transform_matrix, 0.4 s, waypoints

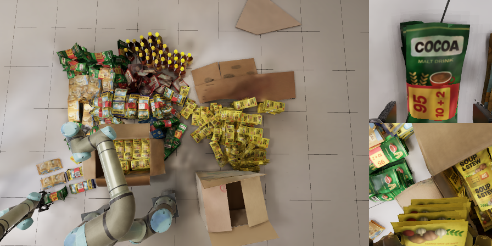R 531 139 401, -21 29 -94, -65 -75 -9, 64. L 206 668 61, 2 -26 -97, 100 9 0, 87. Camera 424 -480 1550, 10 -2 -100, -21 -98 0
right matrix: 0.729 -0.653 -0.206 0.531 -0.594 -0.753 0.285 0.139 -0.341 -0.086 -0.936 0.401; gripper: 0.064
left matrix: -0.088 0.996 0.019 0.206 0.962 0.090 -0.257 0.668 -0.258 -0.005 -0.966 0.061; gripper: 0.087

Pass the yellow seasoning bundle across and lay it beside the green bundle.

right matrix: 0.538 -0.834 -0.122 0.529 -0.770 -0.546 0.330 0.279 -0.342 -0.084 -0.936 0.360; gripper: 0.026
left matrix: -0.188 0.980 0.071 0.284 0.919 0.201 -0.340 0.635 -0.348 0.001 -0.938 0.186
